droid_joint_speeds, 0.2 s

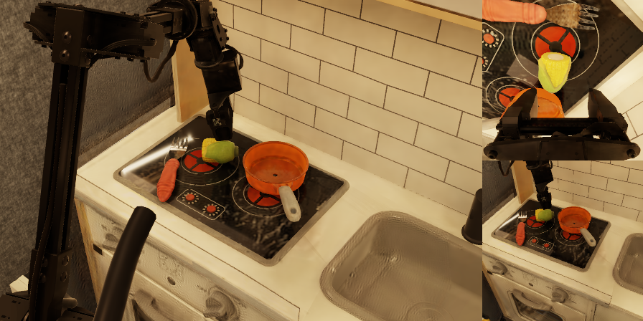R joints 23 31 -11 -11 66 78, 389 129 68, 12 -15 -98, 78 62 0, 52. Camera -141 -328 564, 60 48 -63, 63 -78 0

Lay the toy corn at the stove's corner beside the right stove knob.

[0.01, -0.11, 0.17, -0.01, -0.06, 0.03, 0.00]
